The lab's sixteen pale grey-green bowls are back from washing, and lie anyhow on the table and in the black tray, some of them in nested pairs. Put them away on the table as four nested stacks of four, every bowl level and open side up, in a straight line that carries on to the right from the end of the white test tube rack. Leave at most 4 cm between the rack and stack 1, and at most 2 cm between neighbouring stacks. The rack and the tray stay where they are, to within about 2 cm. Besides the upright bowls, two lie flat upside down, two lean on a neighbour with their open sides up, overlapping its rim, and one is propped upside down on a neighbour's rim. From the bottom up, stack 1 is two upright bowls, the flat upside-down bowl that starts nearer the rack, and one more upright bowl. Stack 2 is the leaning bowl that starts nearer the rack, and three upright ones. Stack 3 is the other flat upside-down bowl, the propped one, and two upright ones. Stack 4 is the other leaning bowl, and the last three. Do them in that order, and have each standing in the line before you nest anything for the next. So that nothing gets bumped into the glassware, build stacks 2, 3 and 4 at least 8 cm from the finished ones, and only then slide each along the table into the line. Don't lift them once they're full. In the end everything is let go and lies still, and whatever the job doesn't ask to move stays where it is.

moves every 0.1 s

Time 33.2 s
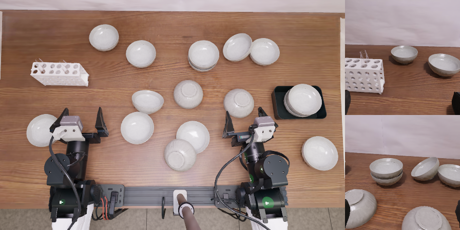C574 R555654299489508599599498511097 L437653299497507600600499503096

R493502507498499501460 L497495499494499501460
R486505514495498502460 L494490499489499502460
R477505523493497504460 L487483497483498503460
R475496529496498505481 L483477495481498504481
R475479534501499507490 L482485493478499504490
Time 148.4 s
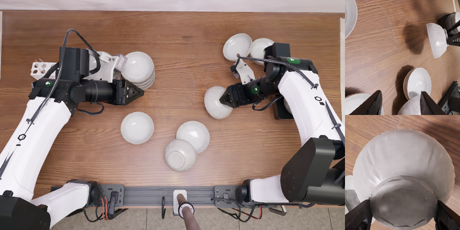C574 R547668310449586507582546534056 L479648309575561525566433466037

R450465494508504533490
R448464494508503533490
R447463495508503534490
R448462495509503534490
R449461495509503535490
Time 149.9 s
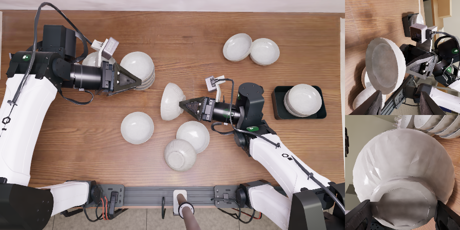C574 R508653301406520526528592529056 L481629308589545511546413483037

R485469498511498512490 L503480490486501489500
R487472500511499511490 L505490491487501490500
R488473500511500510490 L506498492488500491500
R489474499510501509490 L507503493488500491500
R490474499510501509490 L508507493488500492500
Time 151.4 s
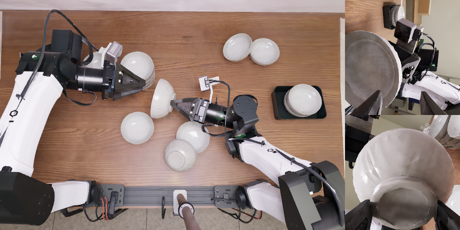C574 R501646300404503527513593535056 L484627306595532503532405500037

R499492499504500501490 L500501498
R500494500 L500500498
R501496500
R500497500
hold
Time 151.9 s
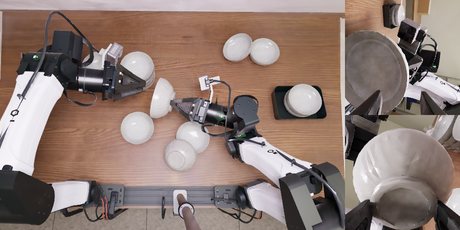C574 R501644300404501527512592538056 L484628305595531503531405502037

hold
hold
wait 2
L509501498
L516503498
L518503498
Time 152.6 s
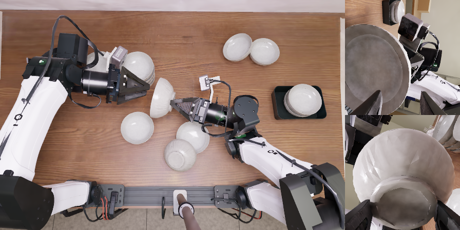C574 R501644300404500528512592539056 L488629303595531500531405504037

L515501504503498500500
L512501508504497500500
L510502509504497500500
L509501510504497501500
L506501510504497501500
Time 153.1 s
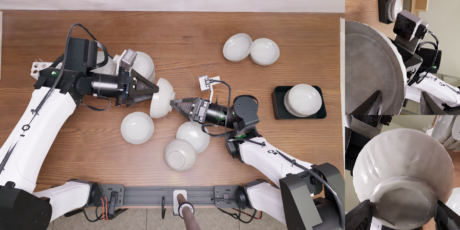C574 R501645300404501528512592538056 L492629302596529500529404505037

L506501509504497502500
L506501508504497502500
L507502507505497502500
L504501507505497502500
L502500508505497502500
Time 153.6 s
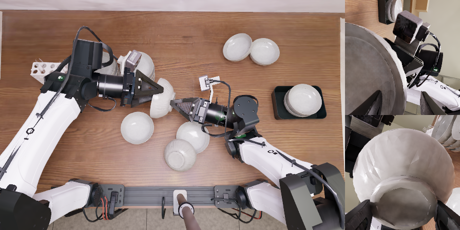C574 R501645300404501528512592538056 L495630302596529500529404506037

L500499509505498502500
L499499508505498501500
L499499507505498501500
L499499507505498501500
L499500506504498501500
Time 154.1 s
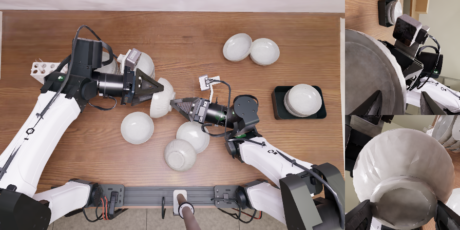C574 R501644300404501528512592538056 L496630303596529502529404504037

L499500505503499501500
L499500503
hold
hold
hold
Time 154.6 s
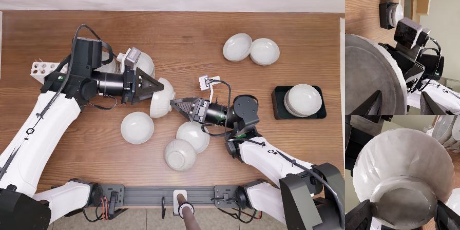C574 R501644300404501528512592538056 L495630304595530503530405503037

L500499500501500500463
L500499500500500500463
L500499500500500500484
L500499500500500500490
L500499500500500500490
L500499500500500500490
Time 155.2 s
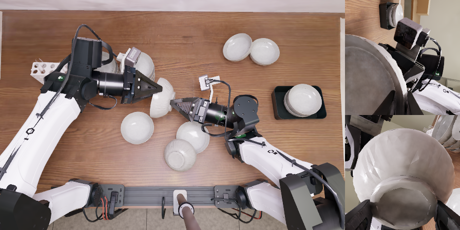C574 R501644300404501528512592538056 L495630304595530503530405502011

R500500500500500500516
R500500500500500500516
R500500500500500500514
R501502500 L501498499
R501503499 L501498499
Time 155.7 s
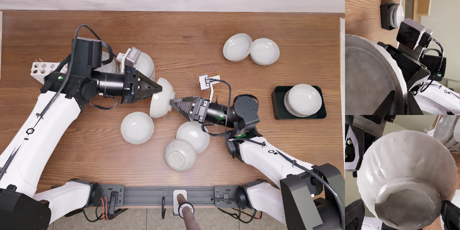C574 R501644300404500528512591539070 L495631304595531504531405502011

R501503499 L500498499
R511503497 L500498500
R521503494 L500498500
R525506488502501495500 L501498499
R524511482504501490500 L501498499
R515517477505499484500 L500498499
R509526476504498480500 L500498500
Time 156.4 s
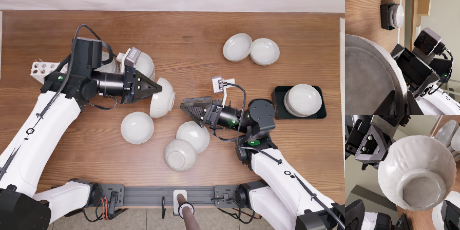C574 R508640297405503531519584551070 L495631304595531504531405502011

R505535478501498476500 L500498500
R503536480501498474500 L500498499
R503533482503497473500 L500498499
R502533480504496472500
R502533481504494472500
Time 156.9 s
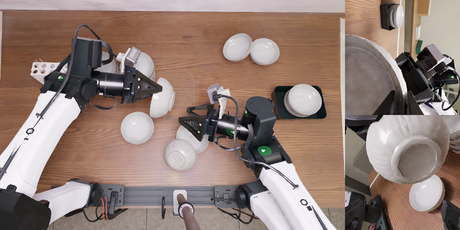C574 R509645290408525530539568562070 L495631304595531504531405502011

R502532481504494472500
R503529482505493473500
R504527481506492473500
R504524482507491474500
R504523483508490474500
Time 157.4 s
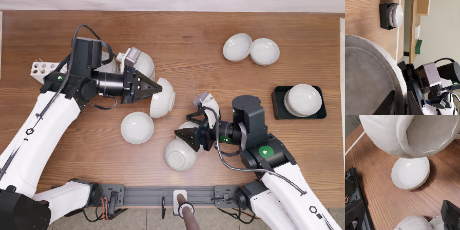C574 R508650285415546526549547573070 L495630304595530503530405502011

R505522483508489475500
R505521484507489475500
R506521485507488475500
R506520486507488475500
R506520486507487475500
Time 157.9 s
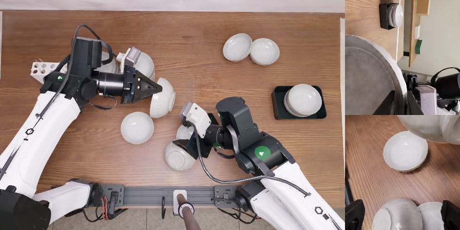C574 R507654280428566522544519588070 L495630304595530503530405502011

R507520486507487476500
R507519487507486476500
R508518487507486476500
R508515490504490482500
R508514491503491483500
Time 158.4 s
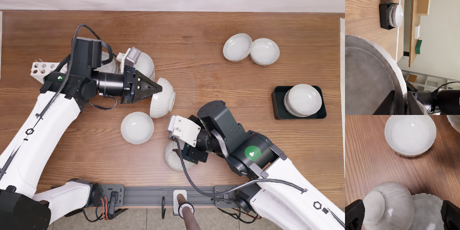C574 R507657277441578520529498596070 L495630304595530503530405502011

R509514491503491483500
R506513490502491484500
R507513490503490484500
R507513489504489483500
R507512490503490484500
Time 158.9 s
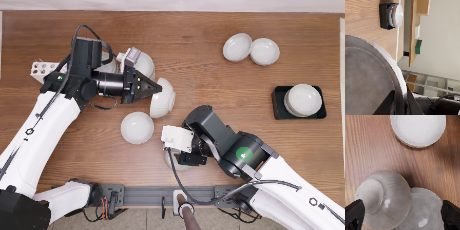C574 R507659275451585519513485598070 L495630304595530503530405502011

R508510493500494488500
R509509496498498492500
R509507496497500494500
R508507495496500495500
R507507495496501495500
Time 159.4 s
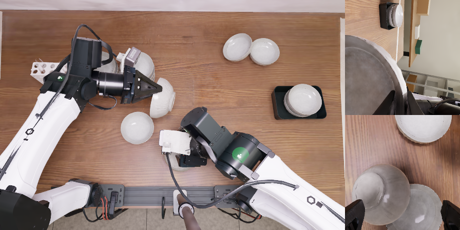C574 R508660274455587519508483598070 L495630304595530503530405502011

R505506496496501496500
R504504497497501498500
R502501498
hold
hold
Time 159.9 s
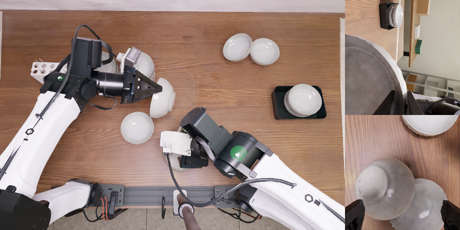C574 R509661273458589517508485599070 L495630304595530503530405502011

hold
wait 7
R498501497503494495500 L491500503
R498503495506489490500 L482500506
R499506494509484485500 L483491509503501507490
R502511494510482481500 L489486510505503513490
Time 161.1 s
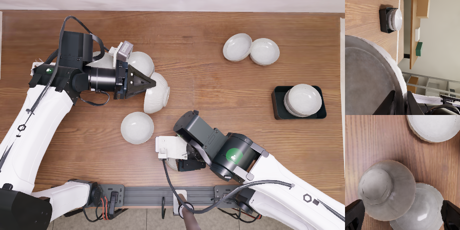C574 R507660271461591517497481598070 L491625307595532506532405499011

R506513495511481479500 L508499508507505520490
R507513495511480478500 L520518507506505524490
R507512496512480478500 L527540506504505527490
R507511496512479478500 L526549511504502528490
R508511497512479478500 L523549516508500529490
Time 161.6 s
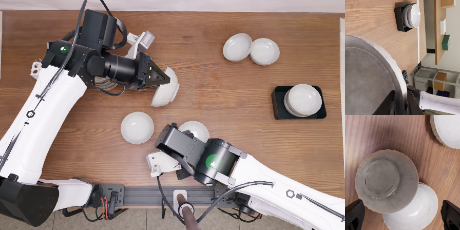C574 R506663268476595519469474591070 L501627308585553502553416485011

R509510498511479478500 L522546517511500528490
R509510498511479478500 L522543520512500528490
R509510498511478478500 L521544522513500528490
R509510497511477478500 L521545523514500528490
R509510497511477477500 L520545521514500528490
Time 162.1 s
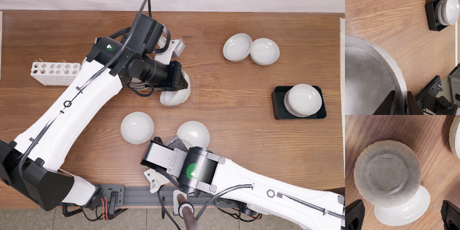C574 R505665266489596524441474577070 L513640310566575505573438472011

R509509498511477477500 L519545521515500528490
R509509498511477477500 L518544522515501528490
R510508499511477477500 L516545522516501528490
R510508499511477477500 L515545521515501529490
R510507499511477476500 L512547518515501530490
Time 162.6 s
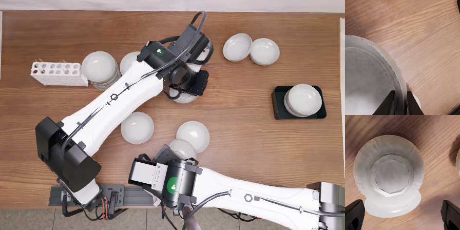C574 R504667263500595533419481555070 L525652314544589515585465459011

R511507500511477476500 L511546518515501530490
R511507500511477475500 L509547517515501530490
R511506501511477475500 L507547517515501531490
R500500500500500500500 L500500500500500500490
R500500500500500500500 L500500500500500500490
